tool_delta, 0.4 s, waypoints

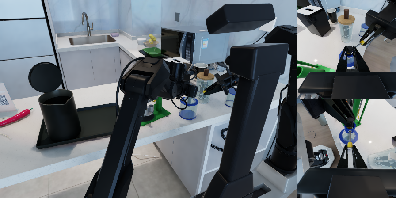R 266 407 784, -85 53 3, 2 -2 100, 12. L 191 382 780, 59 33 74, 78 0 -62, 16. Camera 533, 0 49 87, 100 0 0

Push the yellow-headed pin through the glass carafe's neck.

R505499511500500499488 L501500500500500500484
